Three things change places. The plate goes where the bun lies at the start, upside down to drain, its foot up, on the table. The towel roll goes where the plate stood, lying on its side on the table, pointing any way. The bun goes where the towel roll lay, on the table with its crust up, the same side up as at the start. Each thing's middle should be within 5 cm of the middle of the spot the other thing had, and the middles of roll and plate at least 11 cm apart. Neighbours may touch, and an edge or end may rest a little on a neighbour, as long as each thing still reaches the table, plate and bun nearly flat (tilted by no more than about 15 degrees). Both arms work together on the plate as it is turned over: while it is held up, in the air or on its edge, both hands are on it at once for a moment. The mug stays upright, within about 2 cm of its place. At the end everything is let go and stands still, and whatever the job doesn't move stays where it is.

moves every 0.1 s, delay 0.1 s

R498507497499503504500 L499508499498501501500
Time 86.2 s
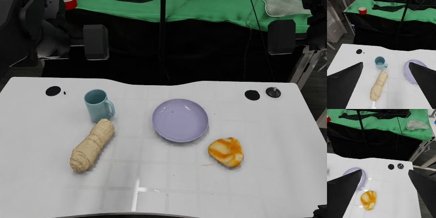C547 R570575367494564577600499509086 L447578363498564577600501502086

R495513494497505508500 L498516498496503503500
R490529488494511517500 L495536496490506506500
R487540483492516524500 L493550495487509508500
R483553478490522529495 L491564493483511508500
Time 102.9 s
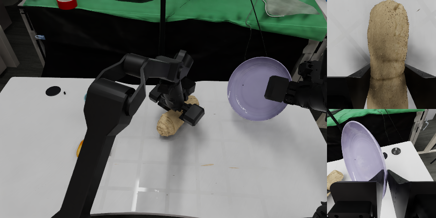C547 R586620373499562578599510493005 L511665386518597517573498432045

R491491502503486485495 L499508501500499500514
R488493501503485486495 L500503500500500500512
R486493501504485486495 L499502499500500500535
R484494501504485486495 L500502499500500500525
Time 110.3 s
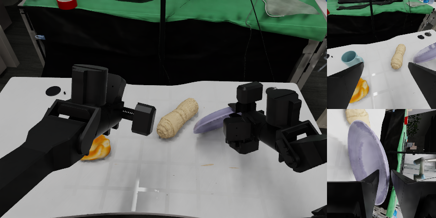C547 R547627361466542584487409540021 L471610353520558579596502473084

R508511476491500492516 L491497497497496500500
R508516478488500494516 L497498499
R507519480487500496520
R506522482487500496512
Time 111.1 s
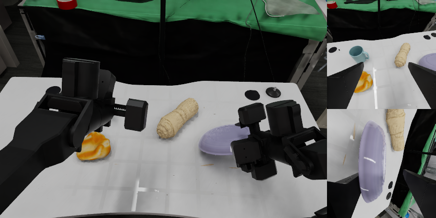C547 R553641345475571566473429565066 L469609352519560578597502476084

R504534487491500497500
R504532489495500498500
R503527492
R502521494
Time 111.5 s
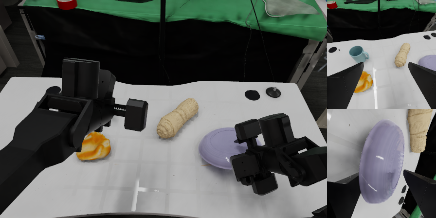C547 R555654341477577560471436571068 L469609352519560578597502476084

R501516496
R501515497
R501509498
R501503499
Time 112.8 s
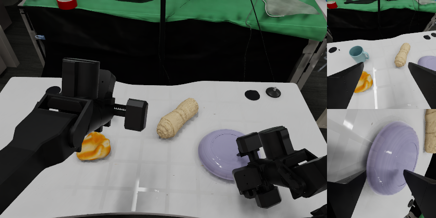C547 R558658333480582553469443576068 L469609352519559578597502476084

R503470493498500499509
R502456495499500500509
R501449496499500500510
R501447497500500500505
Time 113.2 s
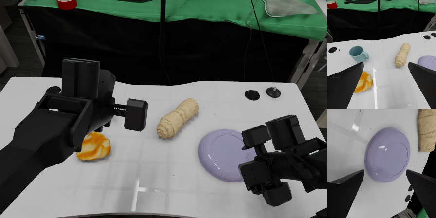C547 R558643332481583552469445577080 L469609352519559578597502476084

R501461497501500500506
R501476498
R500490499
R500496500
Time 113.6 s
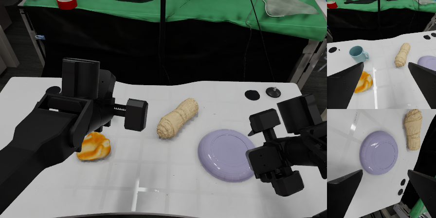C547 R558632332480583552469444577085 L469609352519559578597502476084

hold
hold
hold
hold
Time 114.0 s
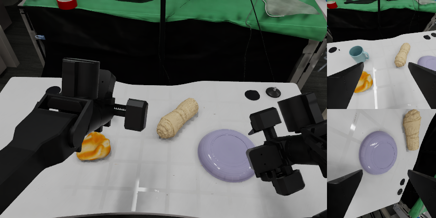C547 R558632332480583552469444577085 L469609352519559578597502476084

hold
hold
hold
hold
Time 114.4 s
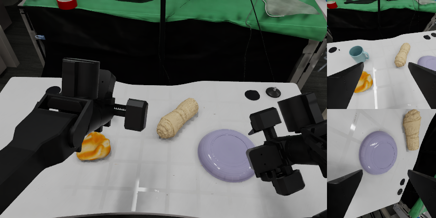C547 R558632332480583552469444577085 L469609352519559578597502476084

hold
hold
hold
hold
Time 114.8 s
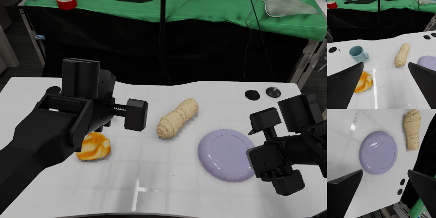C547 R558632332480583552469444577085 L469609352519559578597502476084

done
